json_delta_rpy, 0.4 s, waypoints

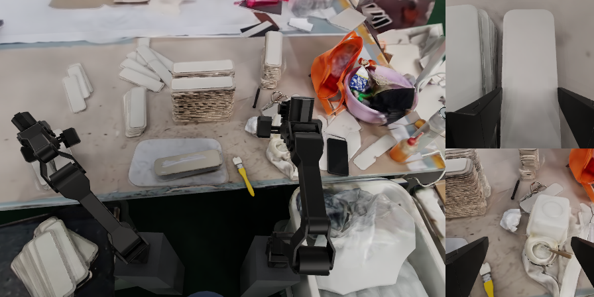R 353 -229 269, 76 1 -65, -1 -100 -3, 86. L 373 609 49, 40 27 -87, 54 -84 -1, 55. Camera -180 -38 947, 54 0 -84, 3 -100 2

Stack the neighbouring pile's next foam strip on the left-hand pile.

{"right": {"position": {"x": 0.0, "y": -0.1, "z": 0.1}}, "left": {"position": {"x": -28.0, "y": 62.1, "z": 11.1}, "rotation": {"roll": -0.1, "pitch": 0.1, "yaw": 5.5}, "grip": 0.62}}
